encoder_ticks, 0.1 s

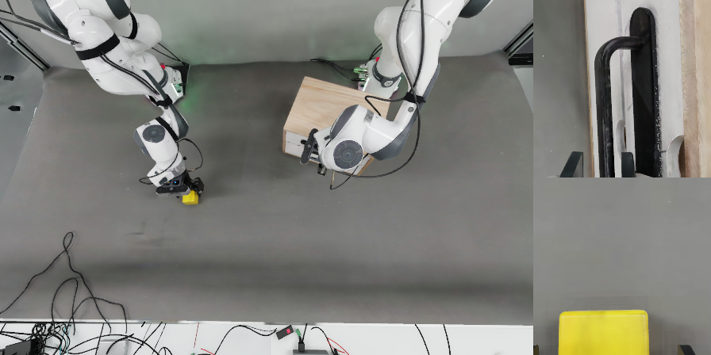R joints 25 21 -9 -138 -22 176 39, 530 -335 36, 30 1 -95, 5 -100 0, 83. L joints -16 20 -16 -108 -6 107 81, 418 212 158, -41 2 -91, -85 35 39, 23. Camera 823 27 1040, -34 -4 -94, 0 100 -4
2334,2289,1946,480,1798,4054,2489,83,1860,2276,1861,823,1979,3260,2974,23

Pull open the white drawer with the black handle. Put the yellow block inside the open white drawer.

2340,2296,1942,489,1797,4052,2493,83,1862,2263,1860,795,1972,3290,2971,24
